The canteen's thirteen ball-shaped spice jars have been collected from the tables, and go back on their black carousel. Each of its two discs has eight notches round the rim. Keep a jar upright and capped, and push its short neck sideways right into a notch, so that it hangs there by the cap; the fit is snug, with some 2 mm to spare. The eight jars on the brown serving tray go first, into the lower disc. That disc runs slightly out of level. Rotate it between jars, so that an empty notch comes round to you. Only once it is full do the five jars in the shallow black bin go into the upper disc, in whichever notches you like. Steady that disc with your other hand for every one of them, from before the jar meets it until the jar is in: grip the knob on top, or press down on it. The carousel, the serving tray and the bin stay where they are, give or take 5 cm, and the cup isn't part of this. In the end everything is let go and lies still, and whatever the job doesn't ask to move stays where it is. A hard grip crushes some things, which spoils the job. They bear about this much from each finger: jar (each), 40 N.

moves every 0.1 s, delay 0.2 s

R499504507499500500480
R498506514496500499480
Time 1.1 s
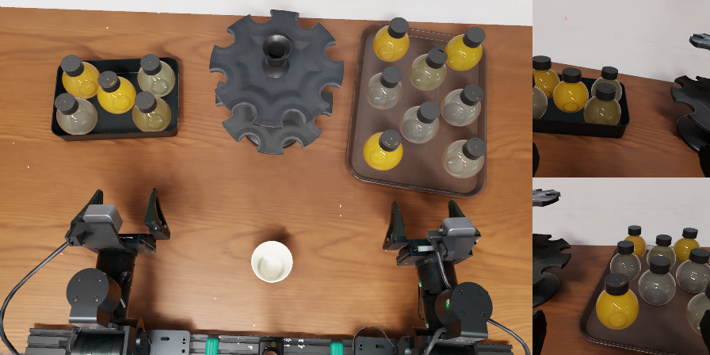C571 R563684299497508600600503503094 L439682304502508600599483500093

R499510512494500499490
R500510505495500499500
hold
R500497501
R500497501
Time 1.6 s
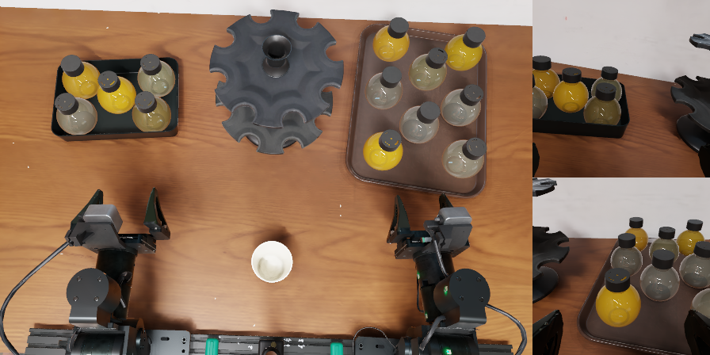C571 R563686302496513599600503504074 L439682304502508600599483500093

R500498501
hold
hold
hold
hold
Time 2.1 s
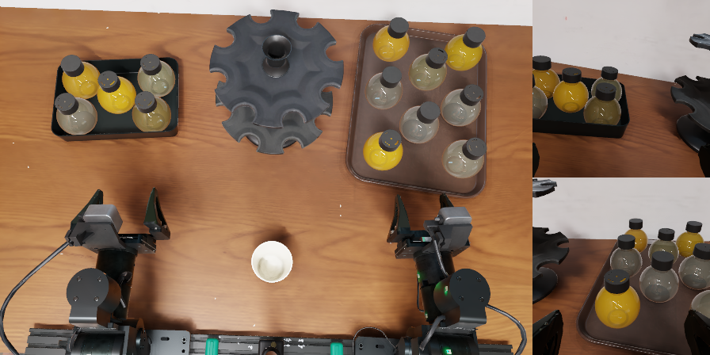C571 R563686303496512599600502503074 L439682304502508600599483500093

hold
R499497508
R498495515499500500500
R497502527495500500500
R497498536495501499500
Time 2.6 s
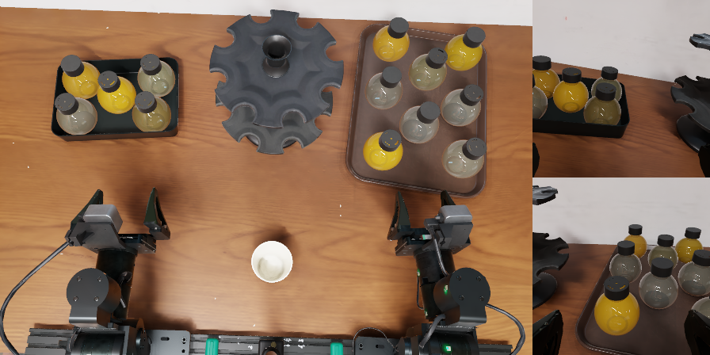C571 R563685304496511599600502504074 L439682304502508600599483500093

R498494532496501499500
R498504529497501499500
R498508528499501499500
R498514528498501499500
R499511518
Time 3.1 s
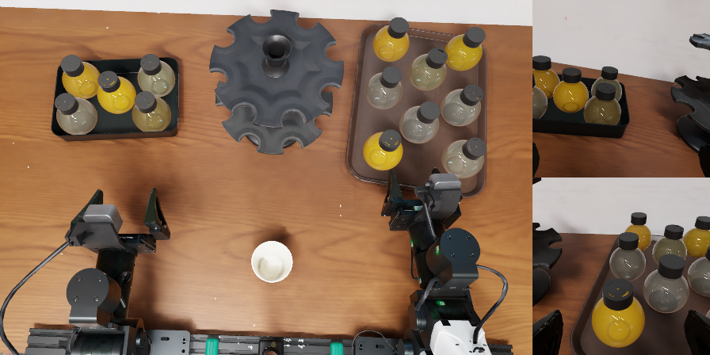C571 R562688316496518598600501504074 L439682304502508600599483500093

R500505516500500499500
R499501516501500499500
R499505516
R499503513
R499501512501500500500
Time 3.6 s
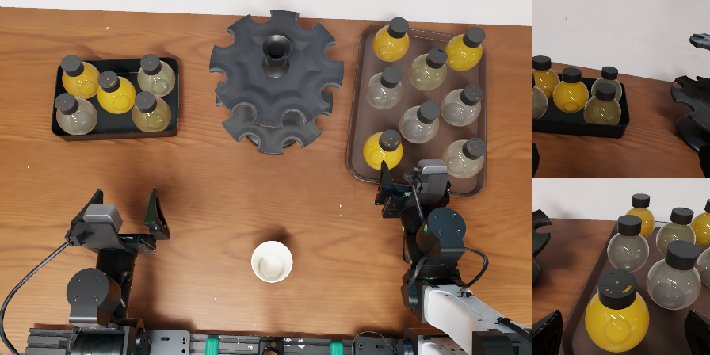C571 R562696322497524597600500503074 L439682304502508600599483500093

R498500511
R499498511
R499499511501500500500
R499500511
R499497510
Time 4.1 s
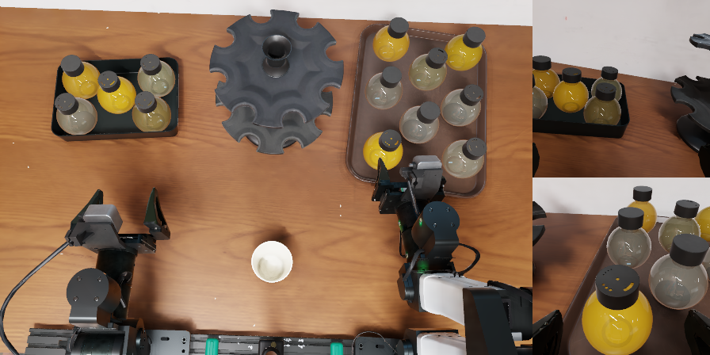C571 R561700325497526597600500503074 L439682304502508600599483500093

R499495508
R499493507
R499492507
R500492506
R500494504
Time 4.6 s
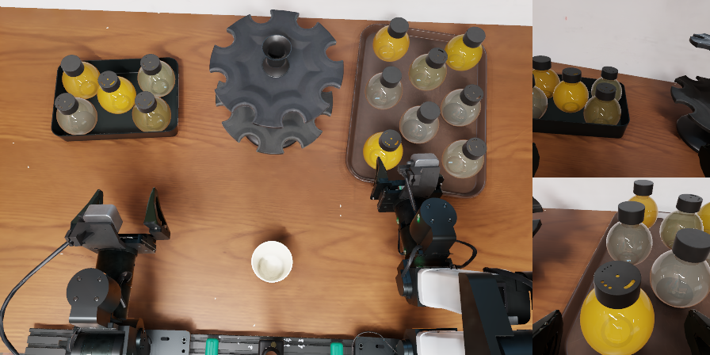C571 R561702326497527596600500503074 L439682304502508600599483500093

R500497502
R500498502
hold
hold
hold
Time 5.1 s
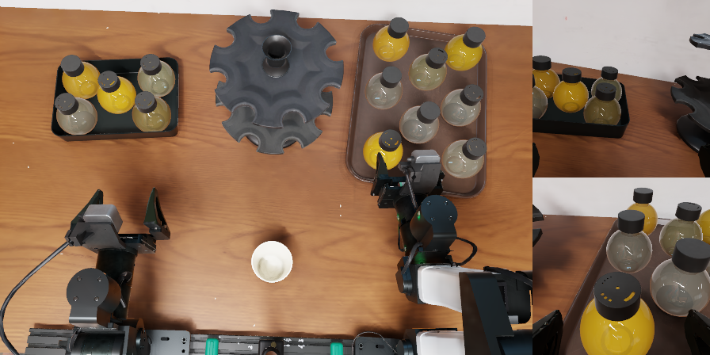C571 R561700328497525597600500503074 L439682304502508600599483500093

hold
R499503506500500500483
R498506512500500500483
R497509518499500500492
R497509518
R497507516
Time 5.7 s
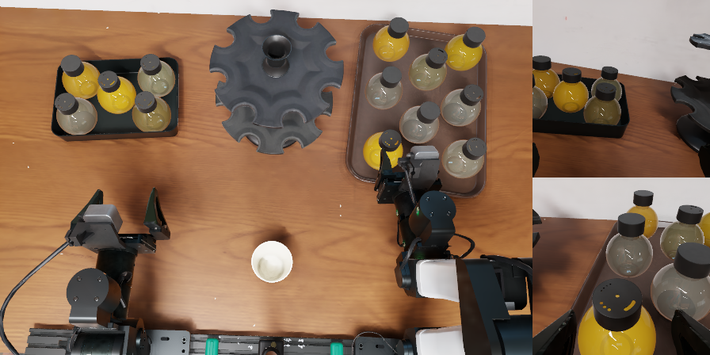C571 R561701331497524597600500503057 L439682304502508600599483500093

R498506511
R499505509
R499505508
R499504508
R499505507
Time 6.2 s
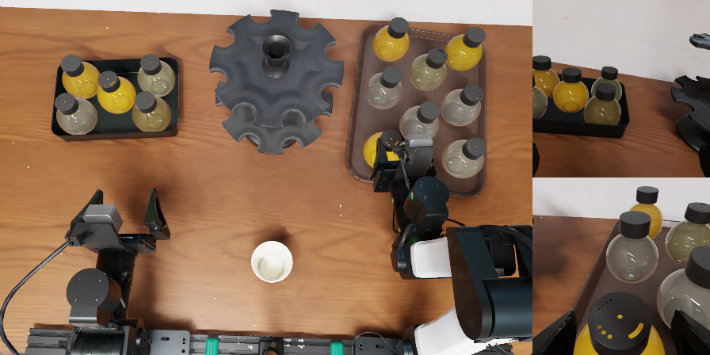C571 R560704336497525597600500503057 L439682304502508600599483500093

R498505507
R498505506
R499503504
R500502501
hold
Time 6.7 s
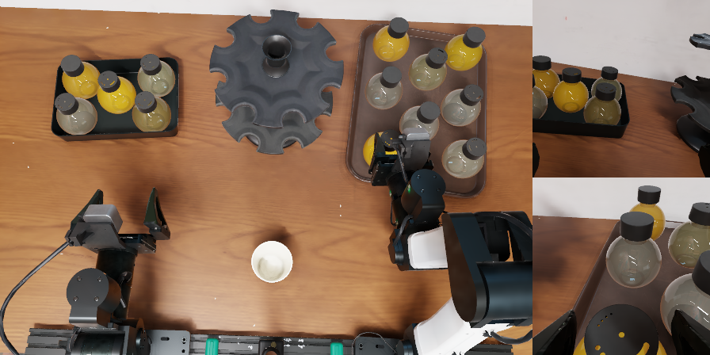C571 R560705340497525597600500503057 L439682304502508600599483500093

hold
hold
hold
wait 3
R499501500500500500495
R499501500500500500495
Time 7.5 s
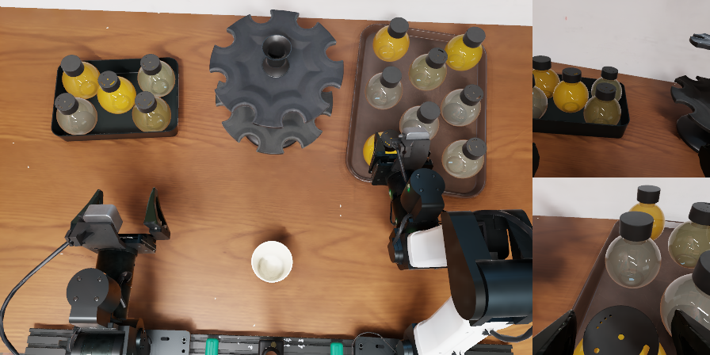C571 R560705340497525597600499503057 L439682304502508600599483500093

R500500500500500500490
R500499500501500500490
R500499500501500500490
R500501500500500500490
R500502499499500500490
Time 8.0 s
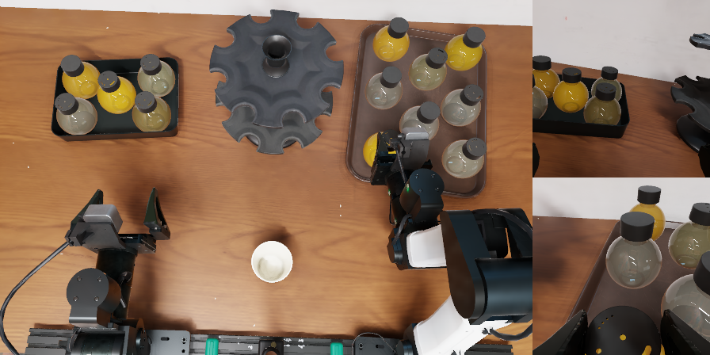C571 R560705340497524597600499503044 L439682304502508600599483500093

R500502499499500500490
R500502499499500500495
R500502499499500500495
R500493499500498500495
R500484499500497500505
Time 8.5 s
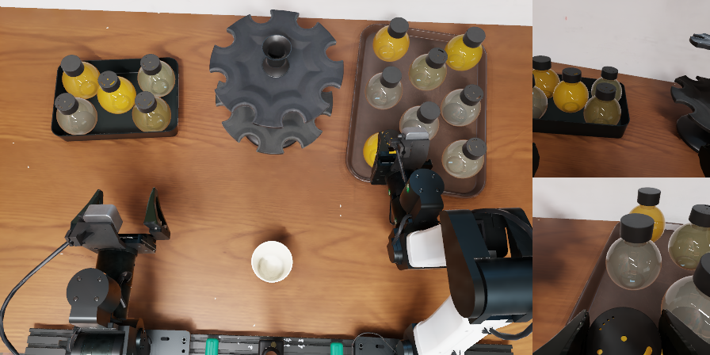C571 R560705341497524597600499503041 L439682304502508600599483500093

R488472494501492500500
R476461491504487501500
R466466488507486501500
R457481484507485501500
R455499479503487500500
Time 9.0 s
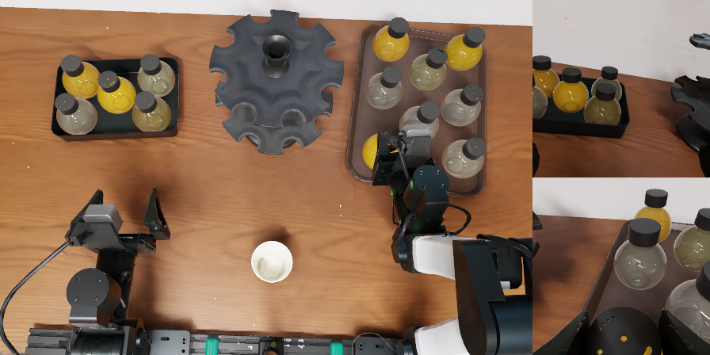C571 R557699339492526596600500508041 L439682304502508600599483500093

R458507477501489500500
R461509478501491500500
R465511479501493500500
R466515481499493500500
R467514483499494500500
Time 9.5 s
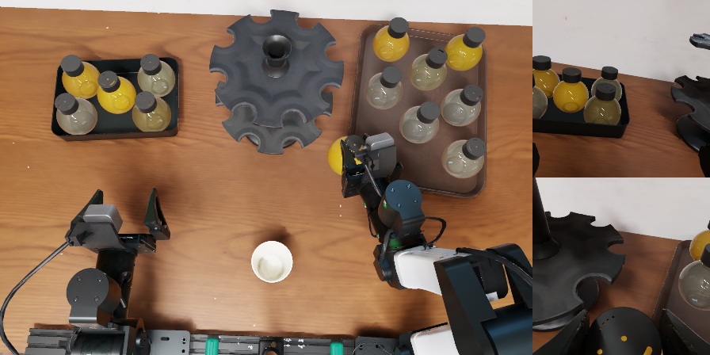C571 R537697333474519594596499527041 L439682304502508600599483500093

R469512486500495500500
R480509489
R484507496499498501500
R486502501
R484499504501498503500
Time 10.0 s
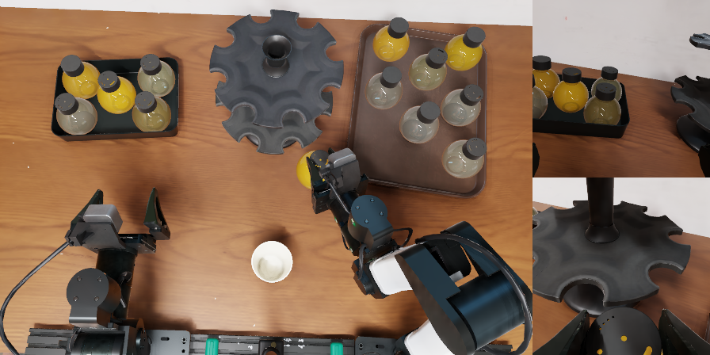C571 R523702327464520591593498537041 L439682304502508600599483500093

R484495507502498503500
R487496506502498503500
R488495505502498503500
R489496504501499503500
R489495504501499503500
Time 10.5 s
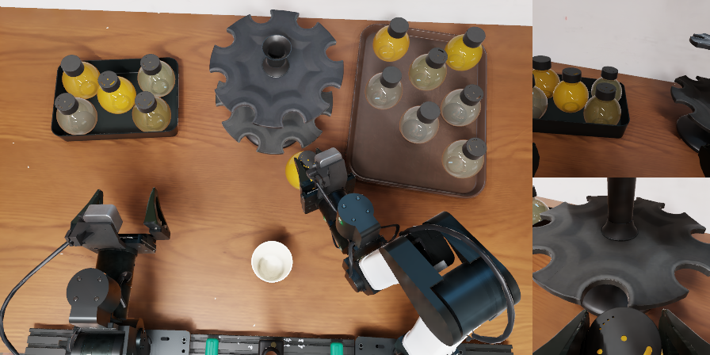C571 R517704328461521590592498540041 L439682304502508600599483500093

R490495505501499503500
R491496504
R494497503
R496497502
R499497503
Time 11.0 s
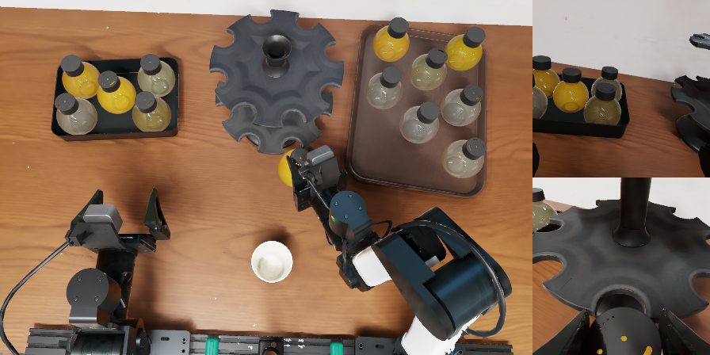C571 R513703329459520589591498542041 L439682304502508600599483500093

R499497503
R499497503
R499497502
R499498502
hold
hold
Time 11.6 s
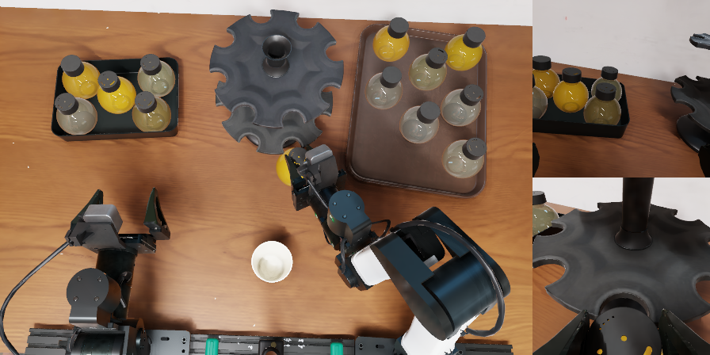C571 R513703329459519589591499542041 L439682304502508600599483500093

hold
hold
R499500503
R497500506501500500500
R496499508
